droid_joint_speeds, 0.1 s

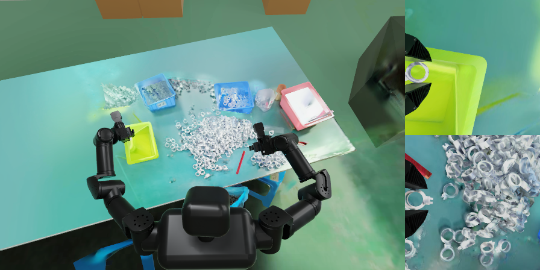R joints -56 -56 46 -93 -107 73 -39, 517 -299 77, 39 11 -91, 25 -97 0, 29. L joints -61 45 -24 -57 105 74 64, 592 468 110, 38 16 -91, 40 -92 0, 29. Camera -86 0 1307, 49 1 -87, -1 -100 -2

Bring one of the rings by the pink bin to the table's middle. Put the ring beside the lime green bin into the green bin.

[0.02, 0.02, 0.03, -0.12, -0.17, -0.01, -0.20, 1.00, 0.02, -0.09, -0.07, -0.04, 0.05, -0.10, 0.04, 1.00]
